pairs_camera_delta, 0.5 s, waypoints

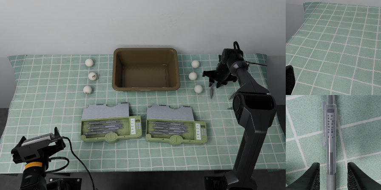R 336 -51 957, -1 45 89, 98 18 -8, 27. L -348 139 691, -31 -59 74, 95 -26 19, 99. Camera 871, 1 -43 -91

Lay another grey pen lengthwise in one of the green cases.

R: position x=-2 y=+4 z=+19 rotation rx=+0.4 ry=+0.0 rz=-0.6 grip=+1 | L: position x=+0 y=+0 z=+0 grip=+1
